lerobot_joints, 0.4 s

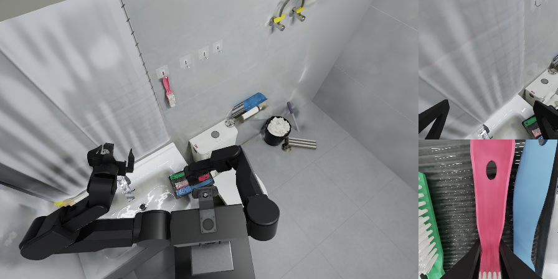R joints -64 -3 118 -68 118 -16 -62, 346 70 17, 2 -10 -99, -98 -22 0, 21. L joints -9 -103 72 141 93 45 -81, 265 308 680, 93 0 -36, -11 -96 -28, 99. Camera -119 -8 1383, 49 -3 -87, -10 -100 -2
{"right_j1.pos": -63.8, "right_j2.pos": -3.2, "right_j3.pos": 117.7, "right_j4.pos": -67.8, "right_j5.pos": 118.5, "right_j6.pos": -16.2, "right_j7.pos": -62.0, "right_grip.pos": 21, "left_j1.pos": -8.7, "left_j2.pos": -102.6, "left_j3.pos": 71.9, "left_j4.pos": 140.7, "left_j5.pos": 93.4, "left_j6.pos": 45.2, "left_j7.pos": -81.1, "left_grip.pos": 99}

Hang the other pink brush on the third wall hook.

{"right_j1.pos": -65.6, "right_j2.pos": -2.8, "right_j3.pos": 116.4, "right_j4.pos": -67.9, "right_j5.pos": 117.3, "right_j6.pos": -17.6, "right_j7.pos": -63.1, "right_grip.pos": 9, "left_j1.pos": -8.7, "left_j2.pos": -102.6, "left_j3.pos": 71.9, "left_j4.pos": 140.7, "left_j5.pos": 93.4, "left_j6.pos": 45.2, "left_j7.pos": -81.1, "left_grip.pos": 99}
